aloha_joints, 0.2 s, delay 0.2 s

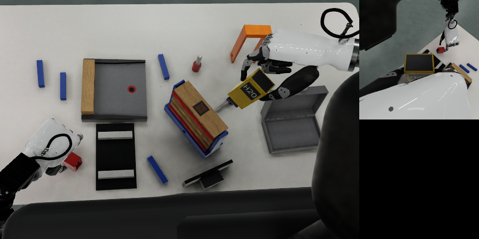R joints 83 -58 5 110 -63 14 13, 301 -49 331, -43 64 -64, 70 68 21, 38, tips -36 115 223, -30 170 204, -40 120 159, -60 125 150, -80 130 142. L joints -51 73 26 -111 127 24 23, 270 298 52, 2 -26 -96, 88 -45 15, 52, tips 36 111 225, 29 178 207, 41 123 159, 61 128 151, 82 134 144. Camera 5 181 879, 39 -16 -91, -6 -99 14
[-0.885, 1.267, 0.457, -1.939, 2.213, 0.426, 0.395, 0.56, 0.036, 0.111, 0.225, 0.029, 0.178, 0.207, 0.041, 0.123, 0.159, 0.061, 0.128, 0.151, 0.082, 0.134, 0.144, 1.447, -1.012, 0.090, 1.920, -1.106, 0.245, 0.231, 0.40, -0.036, 0.115, 0.223, -0.030, 0.170, 0.204, -0.040, 0.120, 0.159, -0.060, 0.125, 0.150, -0.080, 0.130, 0.142]

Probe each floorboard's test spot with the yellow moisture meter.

[-0.886, 1.267, 0.457, -1.939, 2.212, 0.427, 0.395, 0.62, 0.036, 0.111, 0.225, 0.029, 0.178, 0.207, 0.041, 0.123, 0.159, 0.061, 0.128, 0.151, 0.082, 0.134, 0.144, 1.219, -0.649, 0.257, 1.677, -1.175, 0.365, -0.054, 0.00, -0.036, 0.115, 0.223, -0.030, 0.170, 0.204, -0.040, 0.120, 0.159, -0.060, 0.125, 0.150, -0.080, 0.130, 0.142]
